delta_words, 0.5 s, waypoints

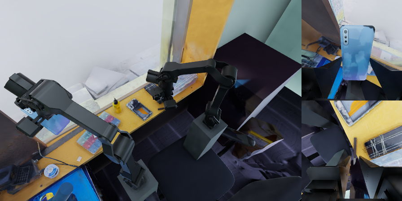R 89 825 579, 3 100 0, -19 1 98, 22. L -381 571 339, -48 84 26, 48 0 88, 72. Camera 903, 0 82 58, 100 0 0

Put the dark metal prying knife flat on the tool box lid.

R left 6 down 68 away 4 tipaway 0 open 2 L right 0 close 3
